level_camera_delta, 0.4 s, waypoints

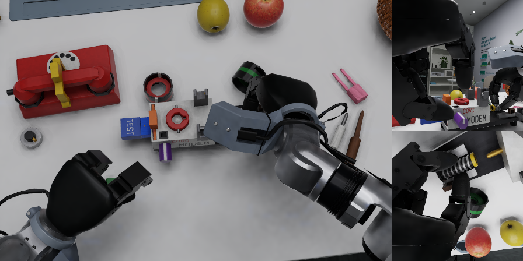R 90 729 279, -28 96 -6, -10 3 99, 14, tips 5 73 125, 4 94 121, -41 42 60. L -82 670 158, 51 72 48, -66 68 -33, 29, tips 5 -65 119, 1 -107 125, -40 -49 61. Camera 776, 0 94 34, 100 0 0

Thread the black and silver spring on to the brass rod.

R491507504502499499486i500500500 L500500500500500500506t500499500i500501500
